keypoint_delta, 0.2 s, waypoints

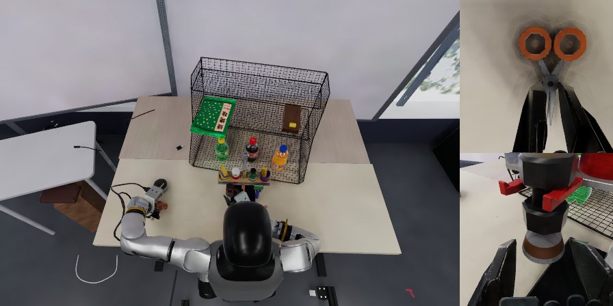R -3 965 438, -56 25 79, 82 -1 58, 47. L -312 1011 379, 13 97 22, 91 -3 -42, 12. Camera 1027, 0 83 55, 100 1 0

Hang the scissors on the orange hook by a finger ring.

R516491475497500498504500503 L498466502484501511506499501
